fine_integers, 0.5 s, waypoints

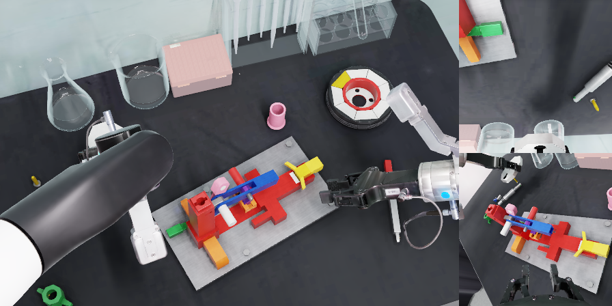R 442 -158 140, 30 81 -49, 62 -56 -55, 30. L 599 164 127, 52 14 -84, -17 98 5, 62. Camera 93 86 1089, 42 -10 -90, -23 -97 0
44183,-15783,14040,-21013,-5680,-7380,2973,59874,16415,12654,-2027,25676,1343,6192

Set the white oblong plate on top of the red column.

44158,-15798,14062,-21011,-5648,-7386,2844,51226,8373,18879,-5380,25145,2173,2045
